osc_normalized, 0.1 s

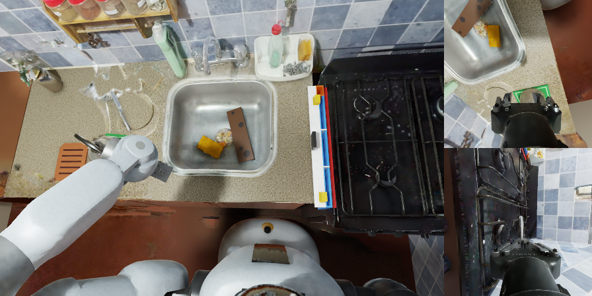R 240 -638 472, 96 0 -29, 29 0 96, 5. L 342 390 589, 26 37 -89, -90 43 -9, 54. Camera 148 7 1363, 26 16 -95, 3 -99 -16

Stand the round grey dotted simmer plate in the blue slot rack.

[0.000, 0.000, 0.000, 0.000, 0.000, 0.000, 1.00, -0.006, 0.022, 0.008, 0.015, -0.002, 0.002, -0.06]
